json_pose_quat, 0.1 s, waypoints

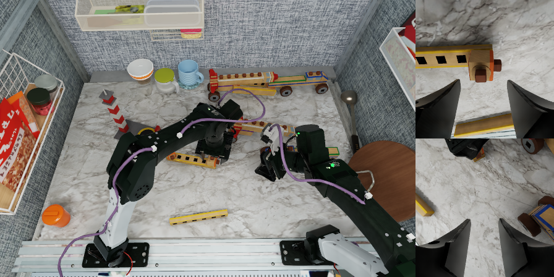R 236 -151 138, 44 68 -58, 78 -61 -12, 38. L 303 0 69, 22 -4 -98, -26 -96 -2, 61. Camera -117 3 859, 54 1 -84, -1 -100 -2
{"right": {"position": [0.236, -0.151, 0.138], "rotation": [0.246, -0.810, -0.366, -0.386], "gripper": 0.038}, "left": {"position": [0.303, 0.000, 0.069], "rotation": [0.003, 0.985, -0.132, 0.112], "gripper": 0.061}}

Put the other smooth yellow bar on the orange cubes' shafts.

{"right": {"position": [0.194, -0.108, 0.113], "rotation": [0.345, -0.703, -0.484, -0.390], "gripper": 0.037}, "left": {"position": [0.304, -0.001, 0.087], "rotation": [0.013, 0.983, -0.126, 0.131]}}
